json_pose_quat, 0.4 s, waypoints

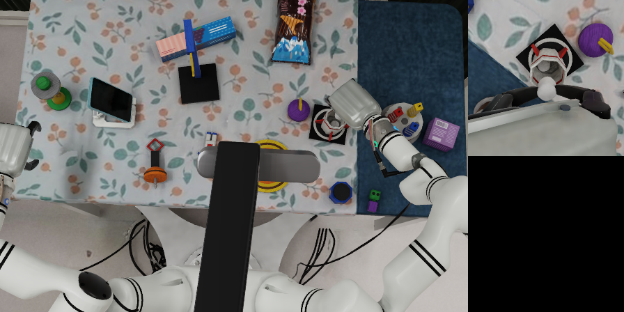R 451 -257 115, 1 0 -100, 73 68 0, 14, tips -4 83 127, -2 122 133, -12 91 82, -30 90 78, -49 95 76. L 324 443 185, 23 -29 -93, 96 -6 26, 64, tips 16 56 135, 17 137 142, 22 87 83, 39 88 76, 57 95 71. Camera 70 -19 1449, 20 1 -98, 5 -100 0
{"right": {"position": [0.451, -0.257, 0.115], "rotation": [0.004, 0.397, 0.918, 0.000], "gripper": 0.014, "thumb": [-0.004, 0.083, 0.127], "index": [-0.002, 0.122, 0.133], "middle": [-0.012, 0.091, 0.082], "ring": [-0.030, 0.090, 0.078], "little": [-0.049, 0.095, 0.076]}, "left": {"position": [0.324, 0.443, 0.185], "rotation": [0.188, 0.729, 0.658, -0.010], "gripper": 0.064, "thumb": [0.016, 0.056, 0.135], "index": [0.017, 0.137, 0.142], "middle": [0.022, 0.087, 0.083], "ring": [0.039, 0.088, 0.076], "little": [0.057, 0.095, 0.071]}}

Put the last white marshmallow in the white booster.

{"right": {"position": [0.453, -0.255, 0.110], "rotation": [0.004, 0.396, 0.918, 0.000]}, "left": {"position": [0.324, 0.442, 0.185], "rotation": [0.187, 0.729, 0.658, -0.010], "gripper": 0.068}}
